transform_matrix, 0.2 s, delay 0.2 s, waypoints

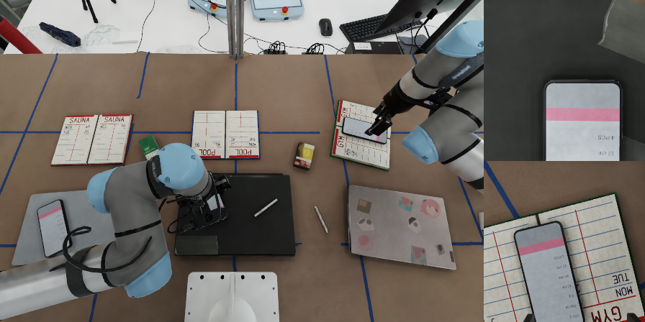R 571 -453 111, 1 0 -100, -86 50 0, 87. L 340 82 66, 0 0 -100, -38 93 0, 87. Camera 226 -17 691, 35 -1 -94, -1 -100 1
right matrix: -0.502 -0.865 0.006 0.571 -0.865 0.502 0.002 -0.453 -0.005 -0.004 -1.000 0.111; gripper: 0.087
left matrix: -0.927 -0.376 -0.004 0.340 -0.376 0.927 -0.004 0.082 0.005 -0.003 -1.000 0.066; gripper: 0.087

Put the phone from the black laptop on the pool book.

right matrix: -0.539 -0.842 0.005 0.566 -0.842 0.539 0.001 -0.449 -0.003 -0.004 -1.000 0.113; gripper: 0.088
left matrix: -0.925 -0.379 -0.004 0.338 -0.379 0.925 -0.003 0.083 0.005 -0.001 -1.000 0.059; gripper: 0.088
